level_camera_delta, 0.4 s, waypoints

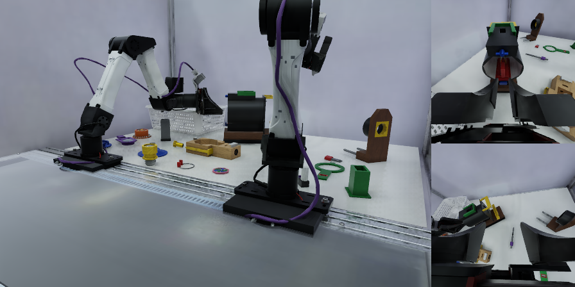R 265 -10 992, 38 22 90, 86 26 -43, 86. L 16 157 1221, 100 -1 -5, -5 1 -100, 26. Camera 284, 0 23 97, 100 0 0

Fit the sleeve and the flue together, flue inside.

R501501497499500500500 L498498500499501501501
